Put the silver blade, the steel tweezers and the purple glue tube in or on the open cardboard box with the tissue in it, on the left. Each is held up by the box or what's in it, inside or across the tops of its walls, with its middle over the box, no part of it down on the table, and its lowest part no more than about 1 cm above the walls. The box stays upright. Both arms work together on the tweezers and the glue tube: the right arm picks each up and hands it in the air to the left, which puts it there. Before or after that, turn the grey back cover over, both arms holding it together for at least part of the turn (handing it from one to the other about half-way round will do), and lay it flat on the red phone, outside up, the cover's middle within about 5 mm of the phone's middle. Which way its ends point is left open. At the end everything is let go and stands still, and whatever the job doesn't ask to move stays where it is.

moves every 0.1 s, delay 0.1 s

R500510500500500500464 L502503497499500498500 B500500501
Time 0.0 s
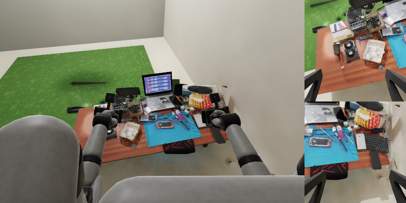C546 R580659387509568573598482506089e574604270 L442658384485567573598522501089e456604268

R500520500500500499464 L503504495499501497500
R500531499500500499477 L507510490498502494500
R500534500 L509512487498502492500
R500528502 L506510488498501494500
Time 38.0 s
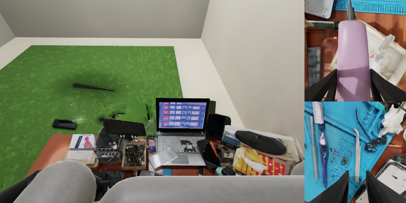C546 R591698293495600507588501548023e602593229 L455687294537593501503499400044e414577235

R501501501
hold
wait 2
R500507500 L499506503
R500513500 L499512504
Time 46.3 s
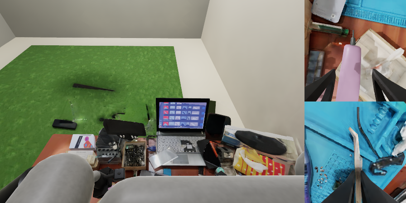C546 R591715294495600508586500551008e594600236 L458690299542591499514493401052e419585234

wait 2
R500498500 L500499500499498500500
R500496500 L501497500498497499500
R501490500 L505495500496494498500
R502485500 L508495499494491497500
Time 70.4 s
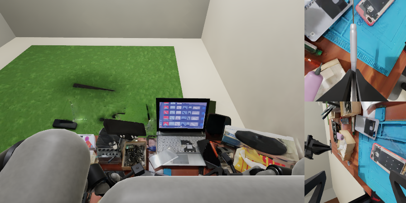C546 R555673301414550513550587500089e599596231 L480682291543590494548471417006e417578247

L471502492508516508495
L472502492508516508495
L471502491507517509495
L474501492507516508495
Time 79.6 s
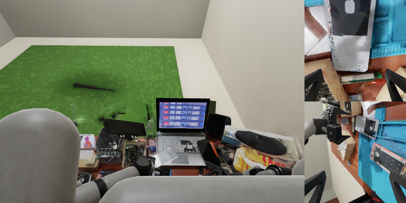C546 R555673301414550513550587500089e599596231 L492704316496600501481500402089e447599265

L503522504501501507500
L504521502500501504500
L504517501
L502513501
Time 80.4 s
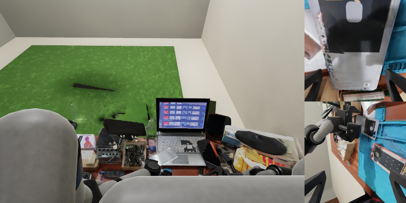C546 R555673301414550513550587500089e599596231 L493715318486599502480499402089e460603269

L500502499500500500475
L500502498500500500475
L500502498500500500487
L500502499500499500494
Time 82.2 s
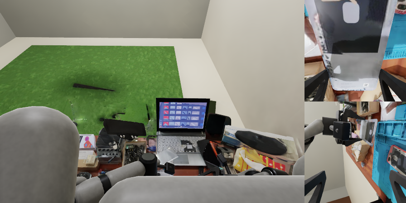C546 R548670301406533513533594499089e598597233 L497696312502599486496486401071e446598266

R490498504500500506500 L506491489487488490500
R490497504501500507500 L506490490487489490500
R490497504501500507500 L505490490487489490500
R490497504501500506500 L506490491487488490500
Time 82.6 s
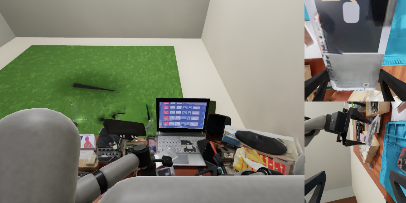C546 R544669302404524513524597499089e597598236 L499692310519594471509469405071e444599265

R490497505501500506500 L507490491487488490500
R490498504500500507500 L507490491487488490500
R490498504500500507500 L507489491487488490500
R490497505501500506500 L506489491487488490500
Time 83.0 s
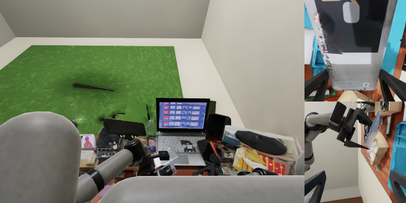C546 R540668303402515513515599499089e596600238 L502688307538584460519451415071e444600263

R490497505501500506500 L506489491487489490500
R490497504501500507500 L506489491487489490500
R490498503500500506500 L507489491487488490500
R490498503500500505500 L508489491487488490500
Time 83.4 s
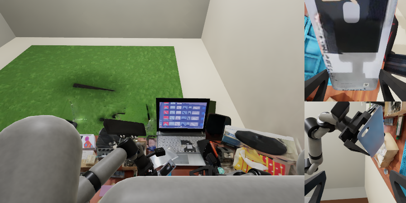C546 R536666303401506514506600499089e594601240 L504683305556570455524434429071e444601261

R491498504501500504500 L508489491487488489500
R492499503501500503500 L508489492487488489500
R493500503 L508488493487488490500e498501497
R493501503 L509488492487489489500e497500497
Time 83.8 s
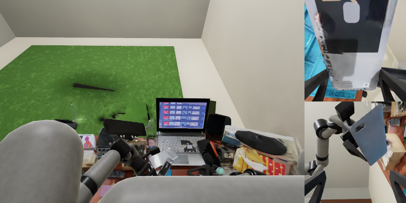C546 R533665304401501514501600499089e592602241 L506679302573552456525420446071e444603257

R493501503 L505490495488489491500
R493502502 L502491495488488491500
R493502502 L506489492487488489500
R493502502 L508489490486488489500
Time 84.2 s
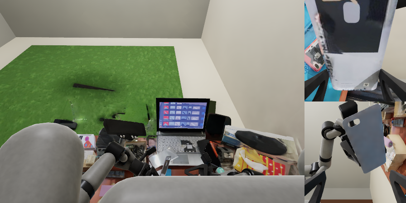C546 R531665305401499514499600500089e591602241 L509675300586535462521409463071e444603255

R493502502 L508489492487488489500e498502492
R493502502 L508488493488488489500e497501493
R494502501 L502494497493493495500
R495501501 L500497495493495496500
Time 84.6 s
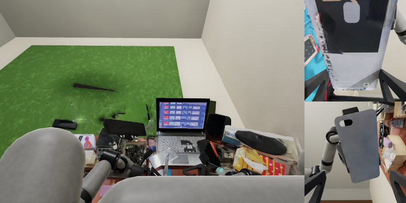C546 R529665305401499514499600500089e590603241 L512670298595516472511402482071e445605251

R495502501 L502494497493493495500
R494501502 L502494497492492494500
R496502501 L503496495495496495500e498500498
R496502501 L504494499495496495500e497500500
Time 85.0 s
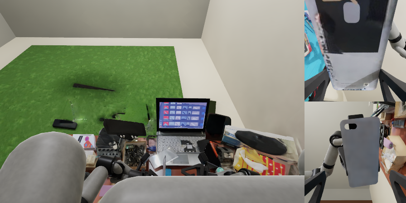C546 R528665305401499514499600500089e590603241 L512668296598508480506401492071e445605247

R495501501 L503494500495495495500
R496502501 L500497499496496497500
R496501501 L500499498497497498500
R497502500 L502497498497498498500
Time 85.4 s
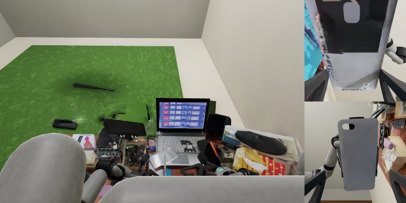C546 R527665305401499515499600500089e589604241 L513667296599502485501400498071e445606246

R497502501 L501498500498498498500
R497502501
R498502500 L500498502
R499502500 L500497502
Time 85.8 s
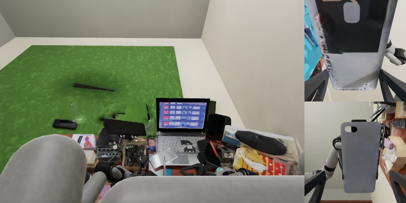C546 R527665305401499515499600500089e589604241 L513667295599501487501400500071e445606245

R499502500 L500498502
R499502500
hold
hold
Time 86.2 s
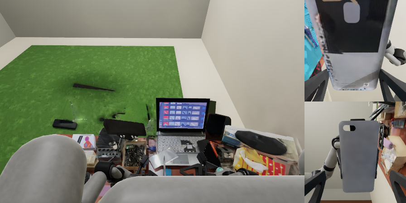C546 R526666305401500514500600500089e589604241 L513666295599500487500400500071e445606245

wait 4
R495501500500501501500
R491502500
R482502500499502500500
R477502500498502500500
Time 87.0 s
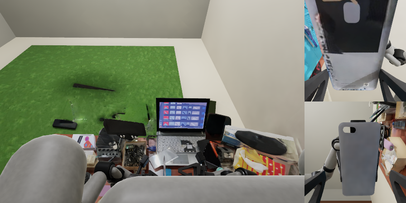C546 R524666306401500515500600501089e588605241 L513666295599500487500400500071e445606245

R475501500498502501500
R476502499
R481501500 Le496498504
R486501500 Le495498504
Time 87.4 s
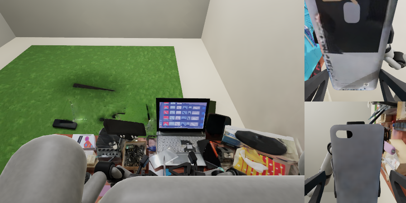C546 R515666307401501516501600499089e583607240 L514666295599499488499400500071e445606245

R493502500 L499503500
R496502499 L499503499
R499502499 L500502499
R499502498 L500502499
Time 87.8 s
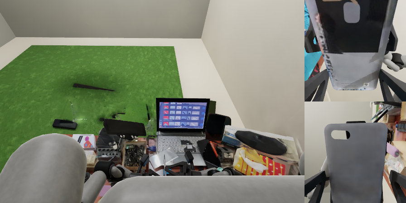C546 R512666308401500517500600500089e581608240 L514665296599499488499400500071e445605246

R500503498499501500475
R500502498499501501475
R500502498499501501485
R500502498500501501493
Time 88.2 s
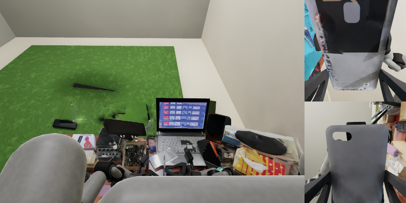C546 R512666308401501517501600499071e581608240 L513666295599500487500400500071e444605246

R500502498500500501493
R500502498499500500493
L501500501500500500520
L501500501500500500520
L500501500500500500514
